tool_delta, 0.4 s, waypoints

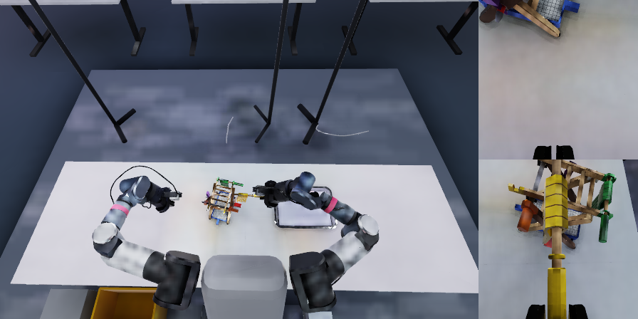R 97 1098 473, -59 78 20, 6 -20 98, 13. L -353 1183 468, 42 91 0, -1 0 -100, 0. Camera 1400, -1 85 53, 100 1 0

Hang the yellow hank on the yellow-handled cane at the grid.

R525510491494499501487 L500500500
